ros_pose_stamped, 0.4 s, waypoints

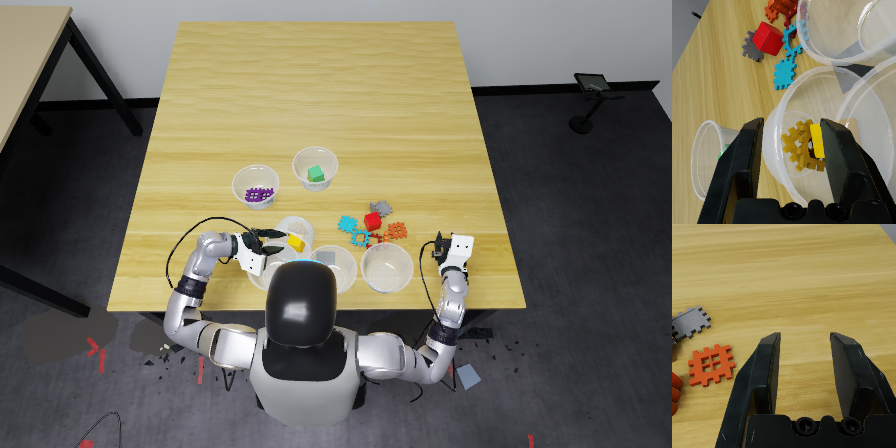R 330 -334 132, 96 -5 -27, -6 -100 -1, 29. L 280 95 157, 33 -82 -47, -62 19 -77, 35. Camera -119 -49 1028, 46 1 -89, 4 -100 1
right_pose: {position: {x: 0.3304, y: -0.3339, z: 0.1319}, orientation: {x: 0.798, y: -0.027, z: 0.602, w: 0.014}}
right_gripper: {position: 0.0294}
left_pose: {position: {x: 0.2796, y: 0.0951, z: 0.1570}, orientation: {x: 0.377, y: -0.770, z: 0.514, w: 0.034}}
left_gripper: {position: 0.0348}

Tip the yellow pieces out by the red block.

right_pose: {position: {x: 0.3304, y: -0.3341, z: 0.1319}, orientation: {x: 0.798, y: -0.028, z: 0.602, w: 0.014}}
right_gripper: {position: 0.0305}
left_pose: {position: {x: 0.2810, y: 0.0878, z: 0.1492}, orientation: {x: 0.354, y: -0.782, z: 0.512, w: 0.017}}
left_gripper: {position: 0.0362}
